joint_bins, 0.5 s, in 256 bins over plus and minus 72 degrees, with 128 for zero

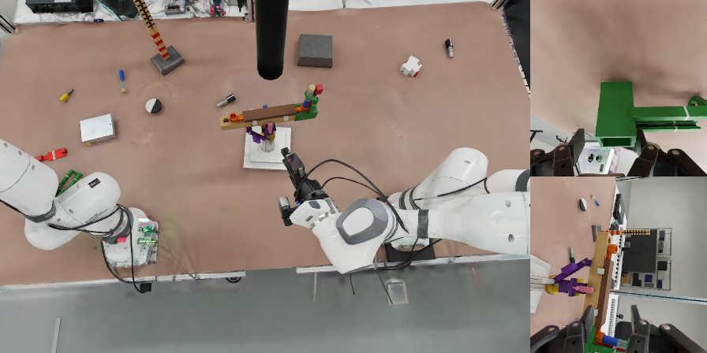R joints 53 -33 47 -151 -69 125 31, 115 -64 386, 90 36 -25, 21 14 97, 44. L joints 39 20 20 -132 -2 108 -6, 131 799 75, -42 -58 -70, 89 -41 -20, 60. Camera -177 11 1164, 29 -1 -96, -6 -100 0

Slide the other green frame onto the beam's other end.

128 128 128 128 128 128 128 134 128 128 128 128 128 128 128 181
